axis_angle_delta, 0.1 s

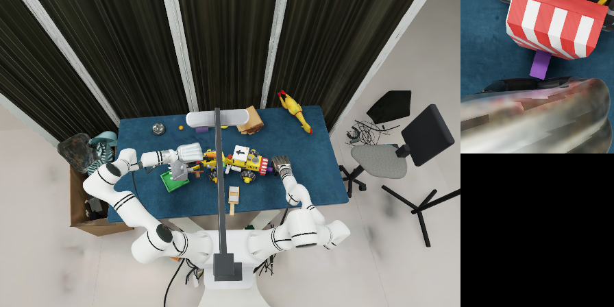R 402 -254 32, -3 33 -94, 100 -1 -4, 0, tips -3 96 109, -19 100 141, -18 82 83, -33 77 73, -53 77 67. L 398 123 214, 4 -22 -97, 20 -95 22, 29, tips -4 92 137, 14 118 159, 19 77 104, 39 77 99, 54 76 80. Camera -154 7 1356, 45 -3 -89, -6 -100 0

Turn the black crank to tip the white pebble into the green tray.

right position: -0.1 0.0 -0.1; rotation: 0.08 0.89 0.45 0.1; thumb: 0.0 0.0 0.0; index: 0.0 0.0 0.0
left position: 0.0 0.0 0.0; gripper: 0.0; thumb: -0.1 0.4 -0.6; index: 0.0 -0.8 -0.3; ring: 0.0 0.0 0.0
